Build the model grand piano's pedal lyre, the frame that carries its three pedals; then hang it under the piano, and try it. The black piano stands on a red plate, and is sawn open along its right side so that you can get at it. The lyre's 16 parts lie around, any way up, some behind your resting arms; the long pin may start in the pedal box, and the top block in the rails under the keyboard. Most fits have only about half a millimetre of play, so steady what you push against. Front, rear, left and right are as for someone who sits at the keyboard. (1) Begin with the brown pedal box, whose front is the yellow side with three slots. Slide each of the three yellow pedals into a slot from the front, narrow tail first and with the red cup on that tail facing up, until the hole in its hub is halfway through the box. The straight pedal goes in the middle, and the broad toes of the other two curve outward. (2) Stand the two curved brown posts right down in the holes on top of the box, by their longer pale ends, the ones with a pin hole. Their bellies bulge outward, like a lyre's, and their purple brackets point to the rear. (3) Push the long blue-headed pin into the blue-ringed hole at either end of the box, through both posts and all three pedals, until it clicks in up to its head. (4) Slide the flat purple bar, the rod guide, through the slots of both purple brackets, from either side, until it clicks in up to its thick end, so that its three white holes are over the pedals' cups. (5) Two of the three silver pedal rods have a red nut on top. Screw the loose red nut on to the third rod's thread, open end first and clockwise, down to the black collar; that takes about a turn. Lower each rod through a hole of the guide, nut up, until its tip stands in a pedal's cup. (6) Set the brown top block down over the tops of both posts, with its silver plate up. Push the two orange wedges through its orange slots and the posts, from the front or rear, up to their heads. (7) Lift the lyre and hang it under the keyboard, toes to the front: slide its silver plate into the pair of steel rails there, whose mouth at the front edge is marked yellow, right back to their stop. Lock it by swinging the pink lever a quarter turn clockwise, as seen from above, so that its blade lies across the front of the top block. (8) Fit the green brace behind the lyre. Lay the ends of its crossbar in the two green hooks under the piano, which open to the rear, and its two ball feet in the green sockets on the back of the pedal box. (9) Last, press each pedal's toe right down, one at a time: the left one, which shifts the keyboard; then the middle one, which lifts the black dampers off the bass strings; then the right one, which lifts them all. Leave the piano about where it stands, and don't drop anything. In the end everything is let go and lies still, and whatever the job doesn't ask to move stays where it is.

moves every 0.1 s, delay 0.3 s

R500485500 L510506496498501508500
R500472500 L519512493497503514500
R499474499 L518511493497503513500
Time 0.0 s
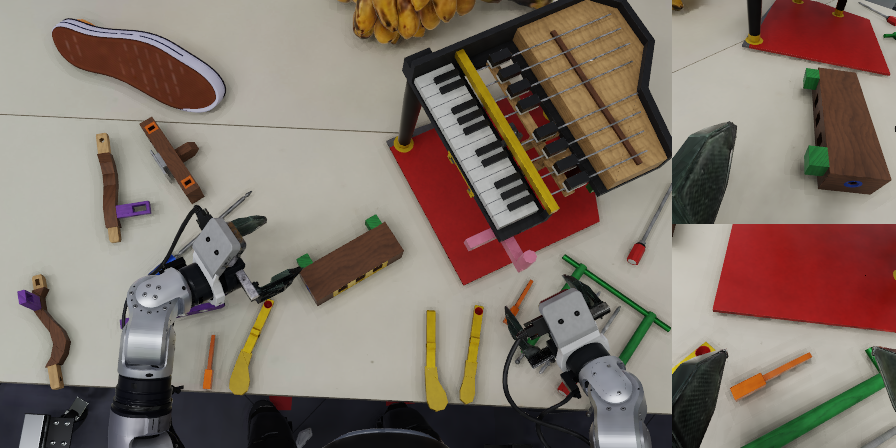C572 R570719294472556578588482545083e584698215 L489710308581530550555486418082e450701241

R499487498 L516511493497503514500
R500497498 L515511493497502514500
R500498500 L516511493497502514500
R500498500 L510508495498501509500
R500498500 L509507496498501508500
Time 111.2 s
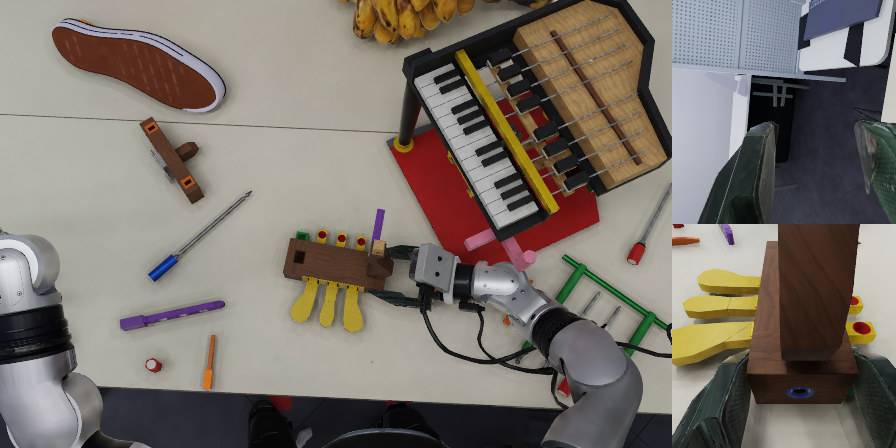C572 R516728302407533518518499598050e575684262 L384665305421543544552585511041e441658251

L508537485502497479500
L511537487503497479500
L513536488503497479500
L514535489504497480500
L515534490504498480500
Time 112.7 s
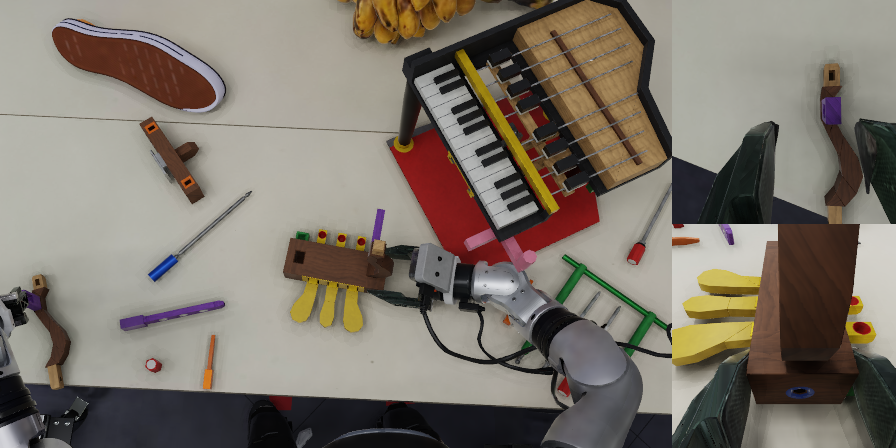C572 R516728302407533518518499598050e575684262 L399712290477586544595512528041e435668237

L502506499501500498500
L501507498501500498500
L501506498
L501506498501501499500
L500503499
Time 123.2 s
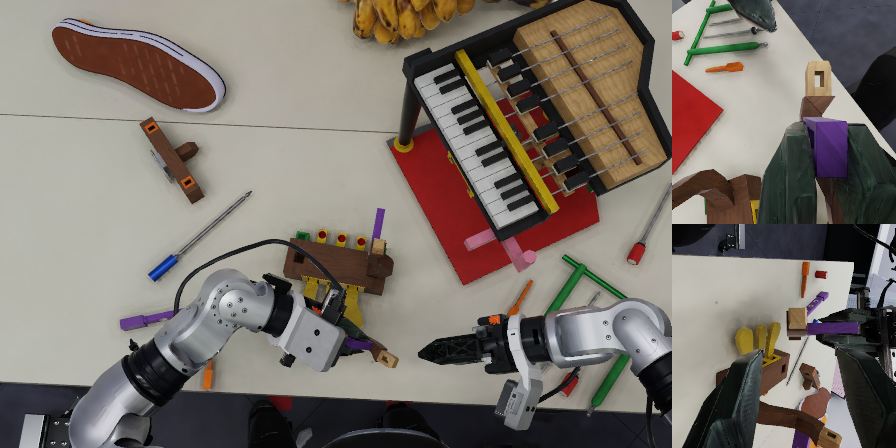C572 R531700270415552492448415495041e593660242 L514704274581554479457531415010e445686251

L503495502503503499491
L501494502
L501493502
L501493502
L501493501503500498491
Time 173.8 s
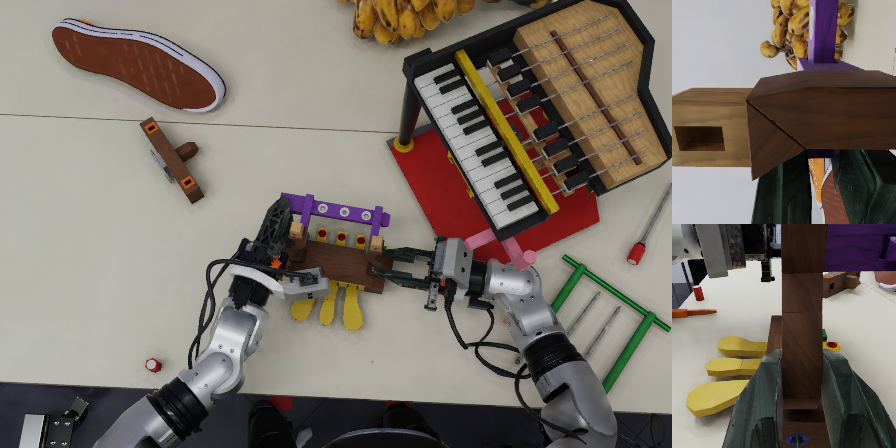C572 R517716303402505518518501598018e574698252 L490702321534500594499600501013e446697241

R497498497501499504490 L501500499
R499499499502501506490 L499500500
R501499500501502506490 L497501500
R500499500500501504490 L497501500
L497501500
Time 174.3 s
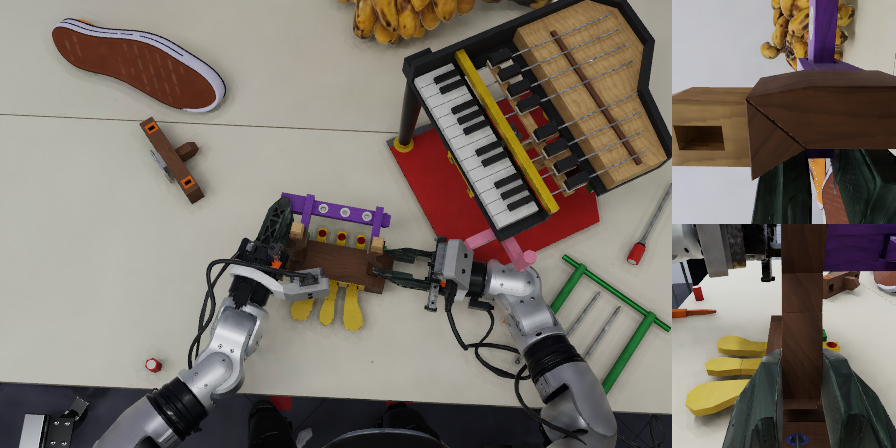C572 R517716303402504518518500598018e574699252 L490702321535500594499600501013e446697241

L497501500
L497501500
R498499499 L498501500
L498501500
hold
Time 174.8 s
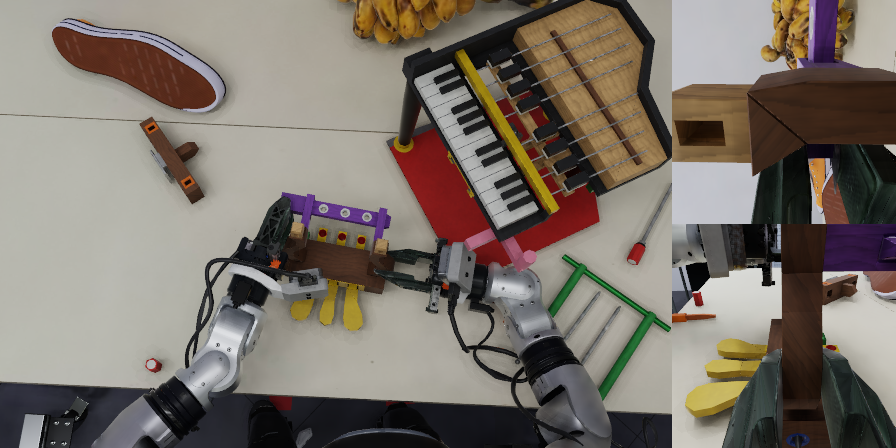C572 R517716303402500519519499598018e573700252 L490702321537500593500600501013e446696241

hold
R499500499500500501516 L499500500500500500514
R499500499500500501516 L499500500500500500512
R499499499501500500512 L498500501500499500508
R500495502503500500500 L496500502
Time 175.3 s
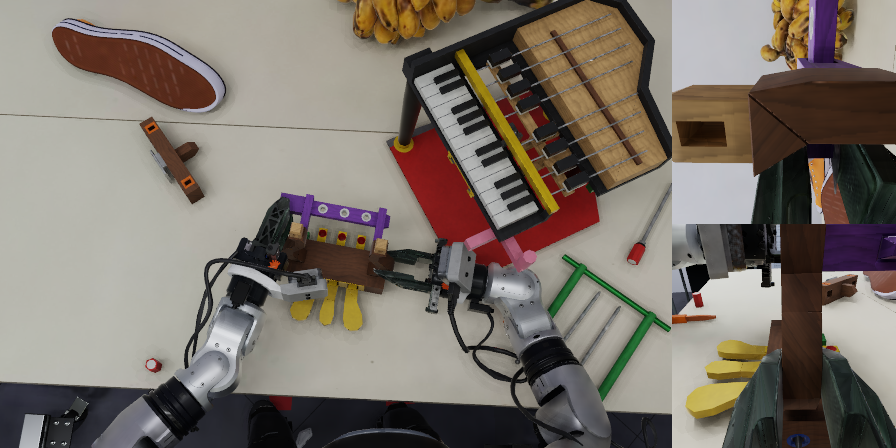C572 R517716303402500519519501598020e573700251 L490702321537499593500600501015e446696241

R500495502503499500500 L497500502
R500496501
R500498501
hold
hold
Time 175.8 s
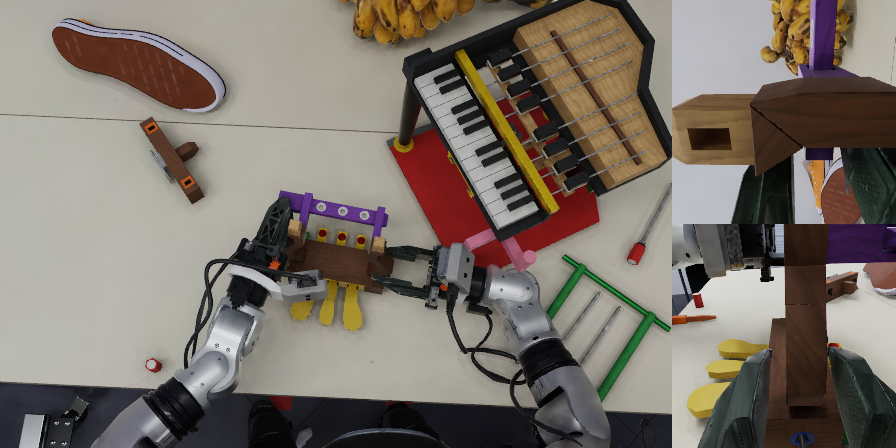C572 R517716302402500519519502598032e573700251 L490702321537500593500600501023e446696241

R511499499 L496499491
R522498497501500500500 L492499481
R529498497 L491498474
R529499496 L492495474
R527503486504498495500 L483498484494498499500
R526507476508495488500 L474501493486495499500
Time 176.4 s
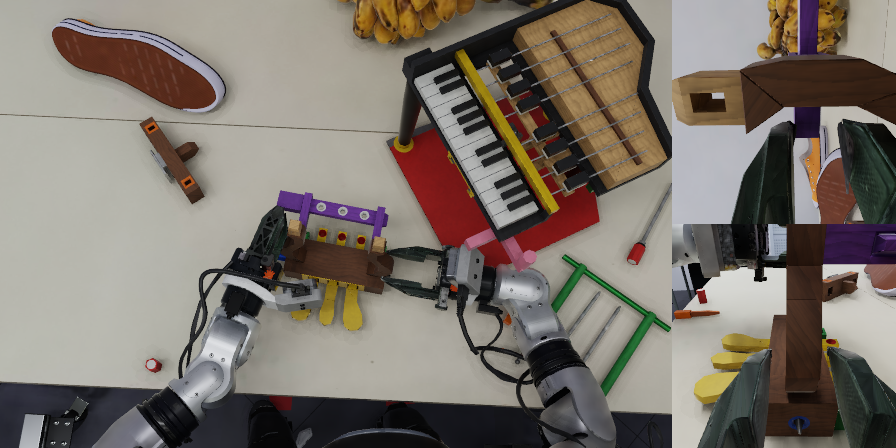C572 R521716302402501518518500598032e574699250 L487704317536501593500600499023e444695238

R523508470510491484500 L469505496480492498521
R519507471510489484500 L469508494478492498521
R519508473510489483500 L471508492478492498512
R521508475509490483500 L472508492478492498500
R522508477509490482500 L473508490479491498500
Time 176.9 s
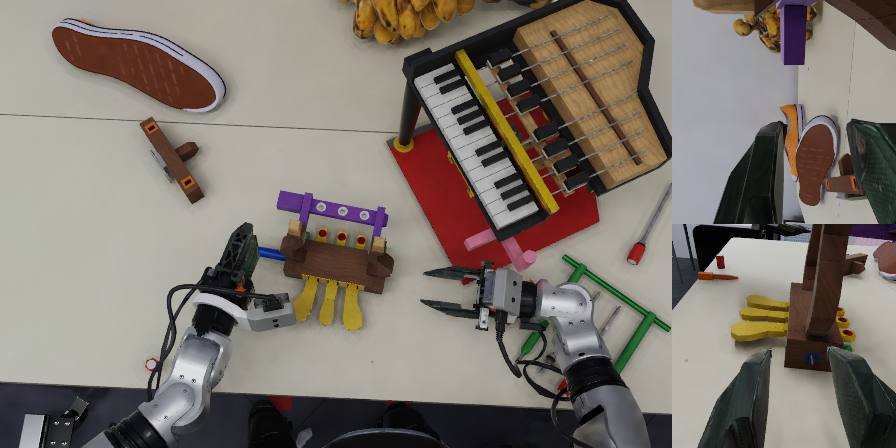C572 R534718292402516512510487599032e583695245 L476705311529519594501598480042e437687231

R522507479509490482500 L474508489479491498500
R522506481508490482500 L475508487478491498500
R522506482508490482500 L475508486478491499500
R523505485508491482500 L476508484478491499500
R524505487508491481500 L477508483478491499500
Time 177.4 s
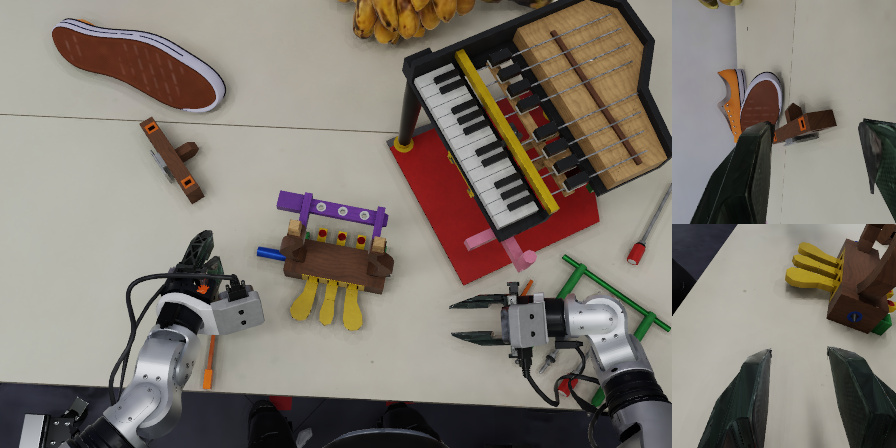C572 R543721283408539501491475596032e589688240 L465708307518546587506588452044e434678228

R524504489507492481500 L478508481478491499500
R524504490507492481500 L478508480478490499500
R524503492506492481500 L479509478478490499500
R524502494506491481500 L480509477479490499500
R524502496506492480500 L481508475478490499500
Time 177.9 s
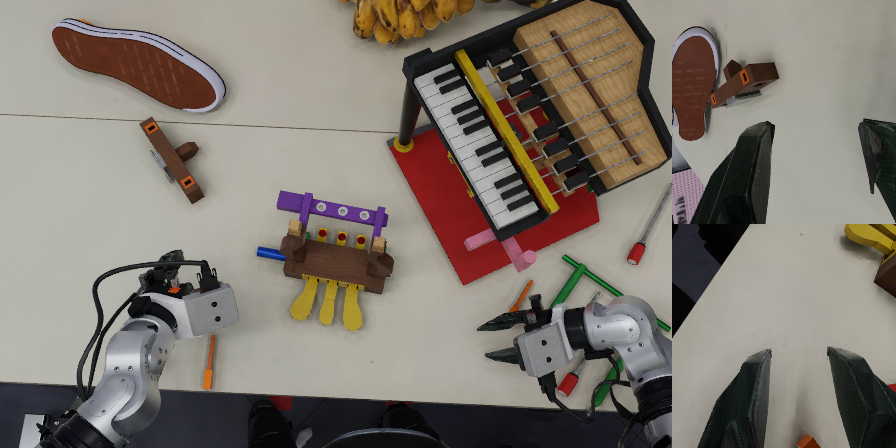C572 R554724277426567494466470589032e593679237 L454712299508575566515564425044e433668228

R525501498506492480500 L482508474478490499500
R525500500506492480500 L484508472478490499500
R525500501506492480500 L485510469477489499500
R526499502505493479500 L486509468477489500500
R526499503505493479500 L486510466477489500500
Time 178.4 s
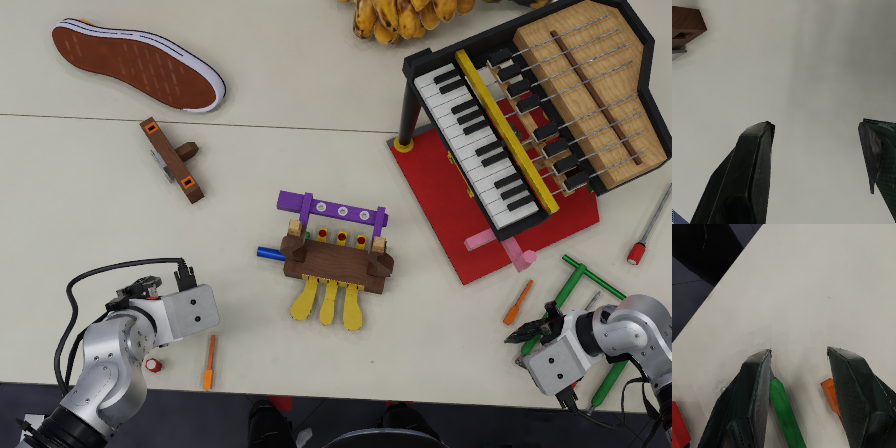C572 R563724274447584492447474581032e595672236 L448715289503590542524541412044e434662229

R519499503503496486500 L488509474484492501500
R517499502503497488500 L490506478487494501500
R516499503503497489500 L492504480488494501500
R516498504503497488500 L493504479487494501500
R514498504502498490500 L493504482489494501500
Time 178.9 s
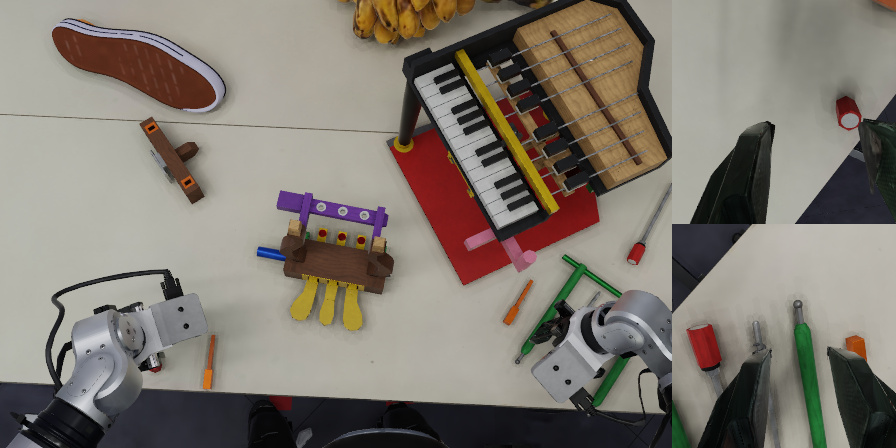C572 R572724275472596493433485572032e595667236 L445719278501599515535514407044e434661230

R510499502501500494500 L494503488493496501500
R510499503501500494500 L495502493497497501500
R511498503501499493500 L495500498
R512498504501499492500 L496500499
R512499503501499492500 L497499500
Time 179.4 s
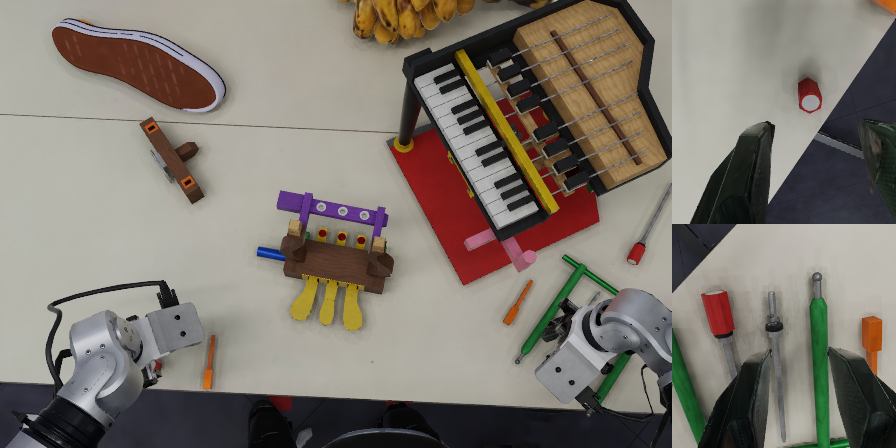C572 R576723276484599495427491568032e595666236 L444720271501600502540501408044e434661230

R512499504501499492500 L497499499
R511499503501499492500 L497499500
R508499502501500495500 L498500500
R506500500
R505500500
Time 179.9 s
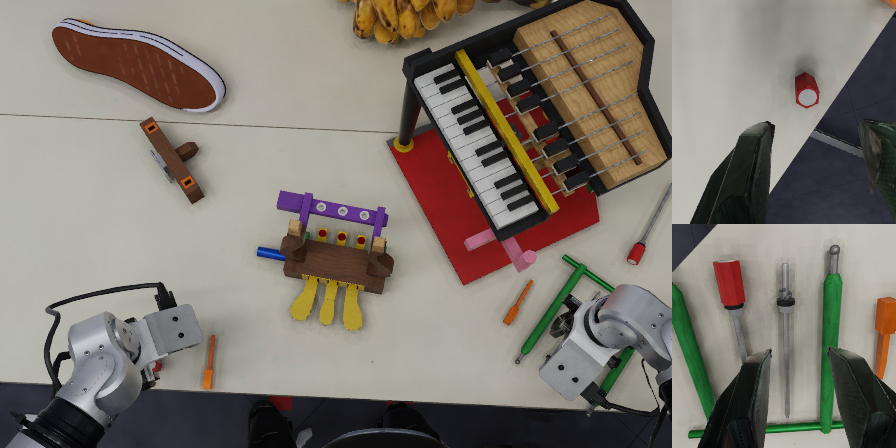C572 R580722278494600497424497565032e595666237 L443720271500600501541501409044e434660230

R505500500
R505500500
R504500500
R503500500
R503500500
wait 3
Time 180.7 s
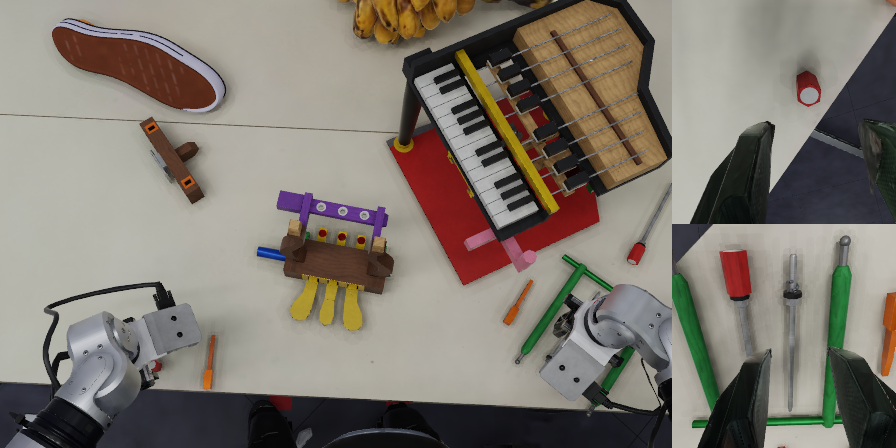C572 R581722278497600497423500564032e595666237 L443720271500600501541501409044e434660230

hold
L500509500
L500516500
L499518501500501500500
L498515501
L499509501
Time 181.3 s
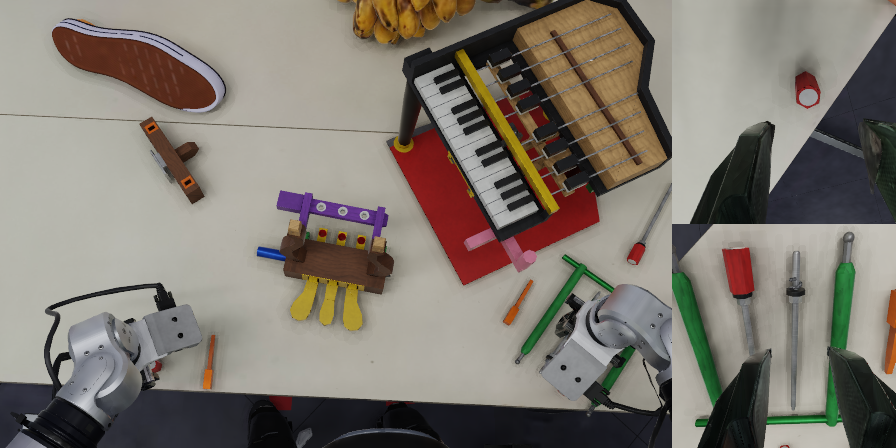C572 R581722278498600497424500565032e595666237 L443722270500600501541500409044e434661230

L500507502
L500507502
L501508502
L501508502
L501508502
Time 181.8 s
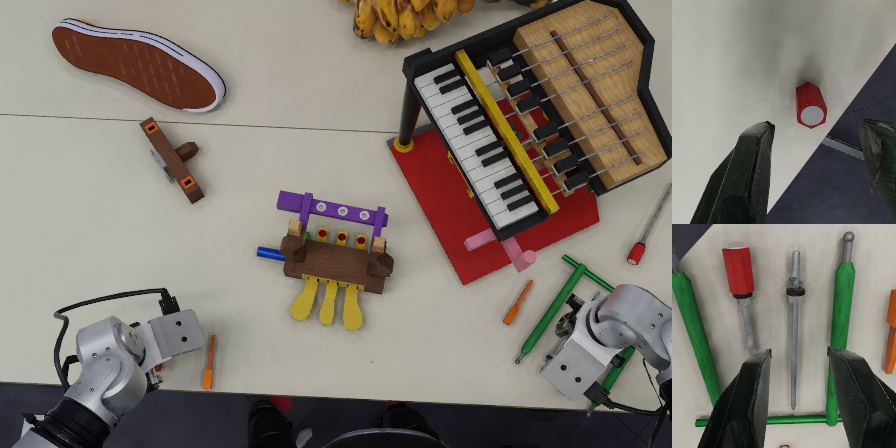C572 R581722278498600497424500565032e595666237 L443728270500600500541500409044e434666231

L500508501
L500505501
L501502502
L501500501500501500460
L502500501500501500460
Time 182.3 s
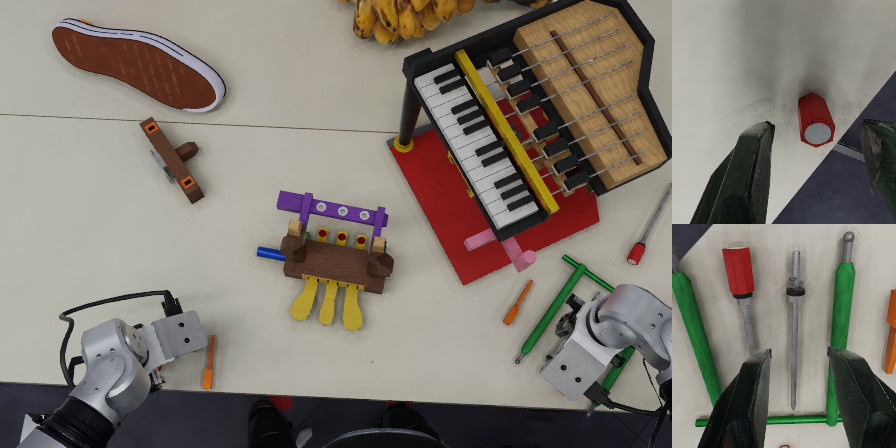C572 R581722278498600497424500565032e595666237 L443731270500600500541500409044e434669231

L502500501500501500470
L502500501501500499486
L501500500501500499486
L502500500500500499486
hold
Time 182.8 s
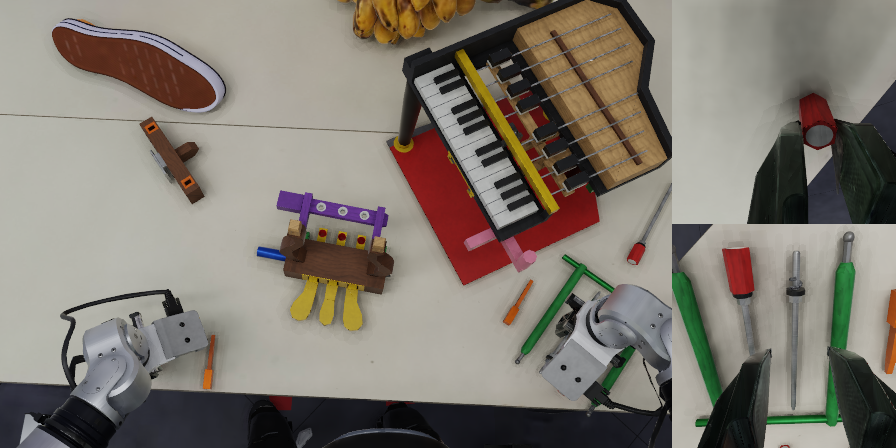C572 R581722278498600497424500565032e595666237 L443731271499600501540501408015e434669231

hold
hold
hold
hold
hold
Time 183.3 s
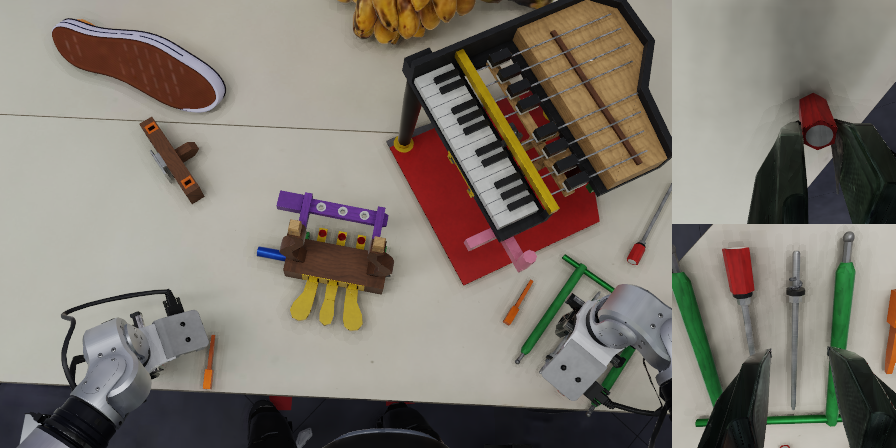C572 R581722278498600497424500565032e595666237 L443731271500600501540501408015e434669231

R500509500
R500516500
R501519500
R501517500
R500511500
R500509499
R500509499
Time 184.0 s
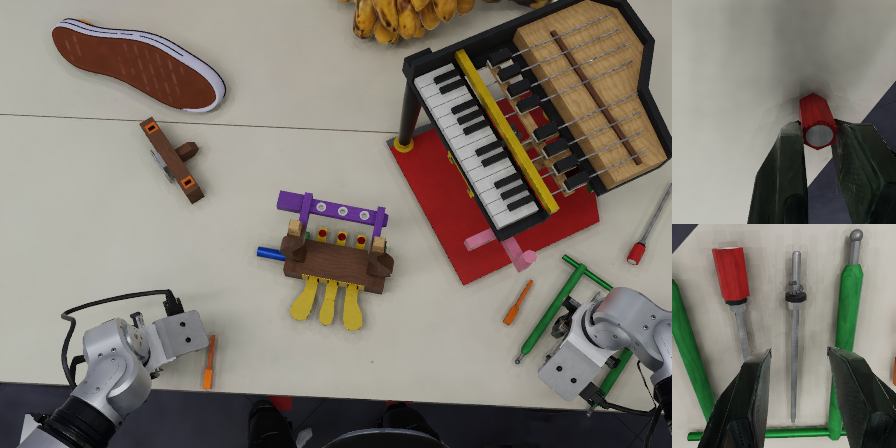C572 R581727278497600498424499565032e595668238 L443731271500600501540501408015e434669231

R499509499
R500509499
R499509499
R499510499
R499507499
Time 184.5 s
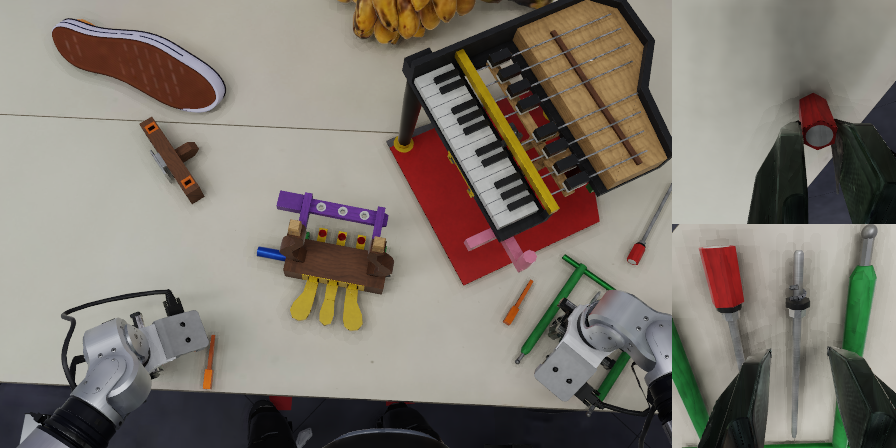C572 R581731278498600498424499565032e594671238 L443731271500600501540501408015e434669231

R500504499
R499502499
R499502499499500500469
R498502499500500500469
R498502499500500500482
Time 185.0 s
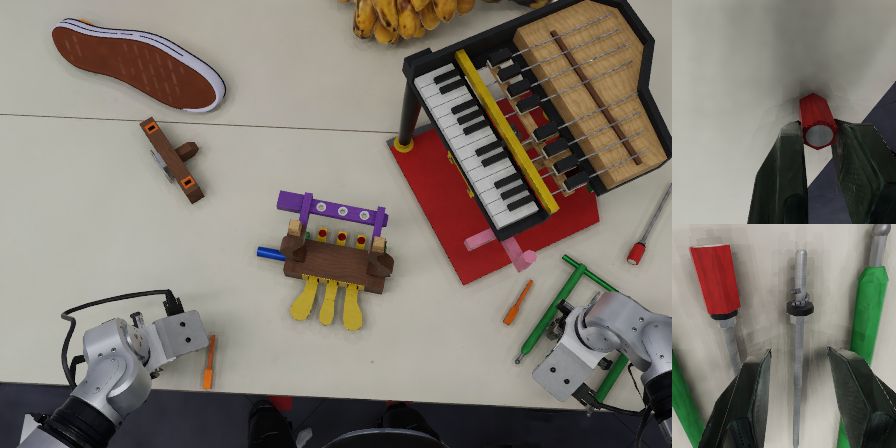C572 R582733279498600498424500565032e594672238 L443731271500600501540501408015e434669231

hold
hold
hold
hold
hold
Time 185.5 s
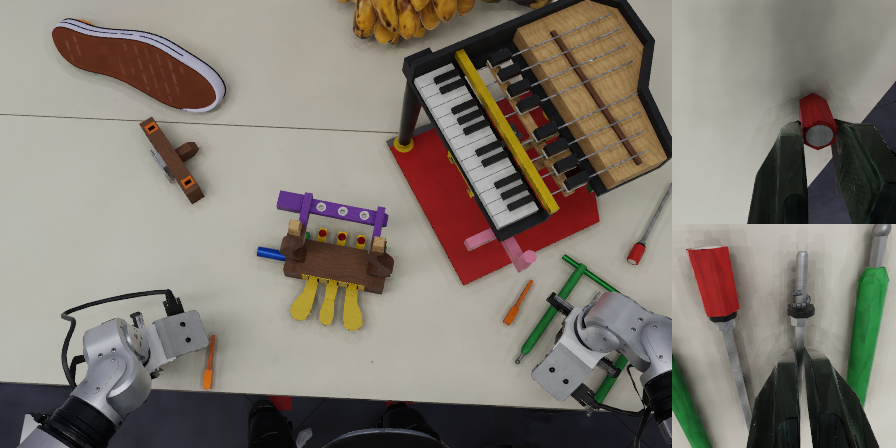C572 R582733278498600498424500565004e594672238 L443731271500600501540501408015e434669231

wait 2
R500485499 L499485500
R500470499 L499469500
R488472503504503506498 L514474500499496493490
R476482509510505512498 L530487502500492485490
R470490511513507515498 L537497502500489481490
R469490513514508516498 L535498501499488481490
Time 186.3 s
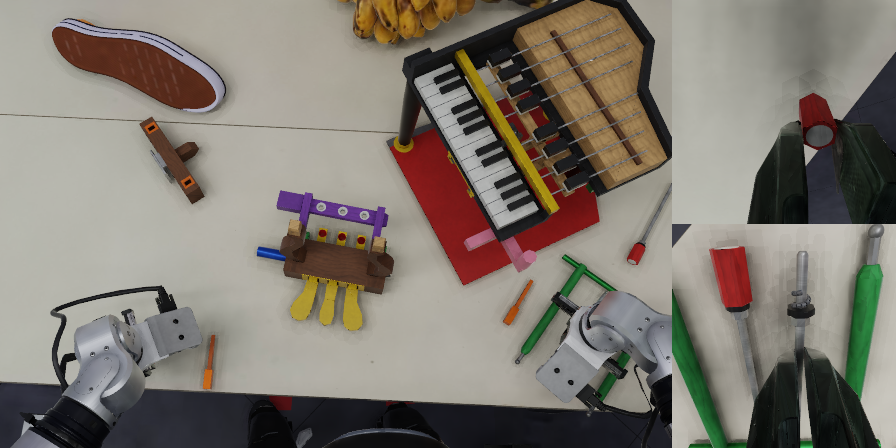C572 R581727278498600498425499566004e595668237 L442724271500600501541501409015e434666231

R469490514514508516498 L535498501499488482490
R469490514514509516498 L535499501500487482490
R470489514514509516498 L535500499500488482490
R470489514514509516498 L535500499500488482490
R470489514514508515498 L534499499500488482490
